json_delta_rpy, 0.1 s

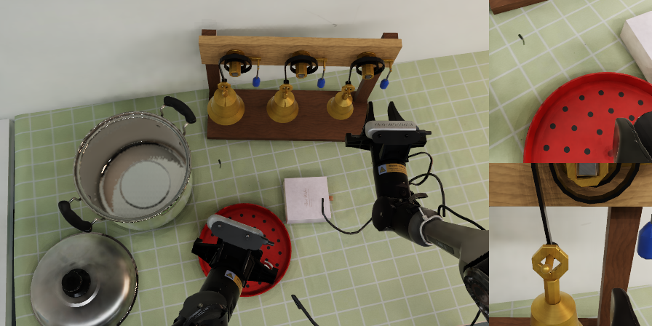R 457 -247 159, 97 -17 -18, -17 -99 2, 32. L 253 48 143, 60 -33 -73, -50 -87 -2, 26. Camera 95 74 987, 33 -5 -94, -15 -99 0

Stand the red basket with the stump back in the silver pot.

{"right": {"grip": 0.33}, "left": {"position": {"x": 2.5, "y": 4.3, "z": 18.2}, "rotation": {"roll": -0.3, "pitch": 0.0, "yaw": 0.1}, "grip": 0.00}}
